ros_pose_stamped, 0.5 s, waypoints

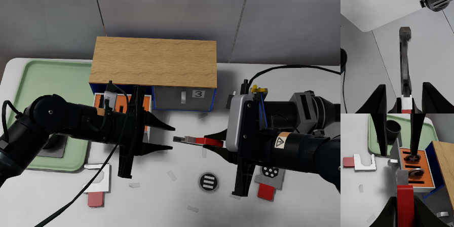R 214 -73 378, 30 75 -58, 94 -12 33, 11. L 229 9 358, 7 -85 -53, 93 -14 34, 29. Camera -17 -7 956, 44 1 -90, 3 -100 0
right_pose: {position: {x: 0.2142, y: -0.0730, z: 0.3776}, orientation: {x: -0.619, y: -0.639, z: -0.423, w: 0.173}}
right_gripper: {position: 0.0110}
left_pose: {position: {x: 0.2290, y: 0.0091, z: 0.3581}, orientation: {x: 0.712, y: 0.508, z: -0.247, w: 0.418}}
left_gripper: {position: 0.0292}

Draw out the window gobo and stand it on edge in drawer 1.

right_pose: {position: {x: 0.2119, y: -0.0715, z: 0.3846}, orientation: {x: -0.612, y: -0.638, z: -0.434, w: 0.174}}
right_gripper: {position: 0.0000}
left_pose: {position: {x: 0.2288, y: 0.0091, z: 0.3575}, orientation: {x: 0.712, y: 0.508, z: -0.248, w: 0.418}}
left_gripper: {position: 0.0299}
